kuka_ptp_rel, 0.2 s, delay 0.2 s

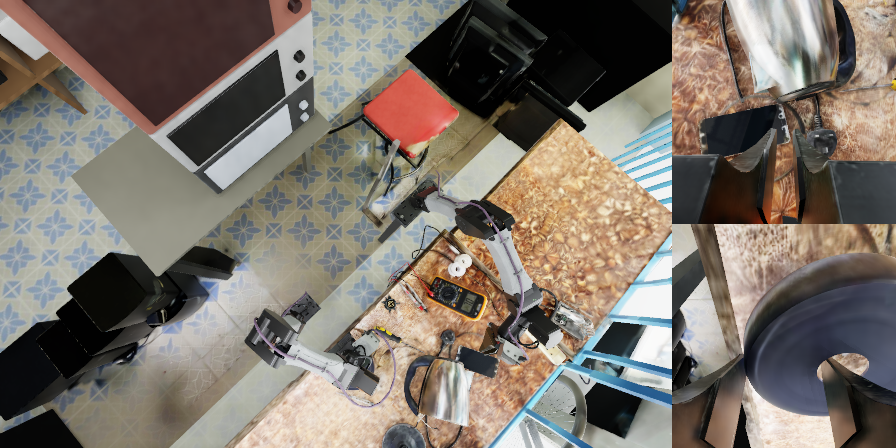R joints 16 81 45 -50 -10 -75, 214 -265 43, 3 19 -98, 100 1 3, 61. L joints -14 120 101 -26 53 38, 474 77 174, 22 -88 -42, -97 -25 1, 13. Camera 22 -125 1271, -13 13 -98, 68 73 0

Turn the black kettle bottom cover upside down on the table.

R: PTP_REL {A1 -0.12, A2 -0.01, A3 -0.08, A4 0.14, A5 0.00, A6 -0.08}
R: GRIP(40.3)
L: PTP_REL {A1 0.01, A2 0.11, A3 0.15, A4 -0.06, A5 0.01, A6 0.02}
L: GRIP(12.0)
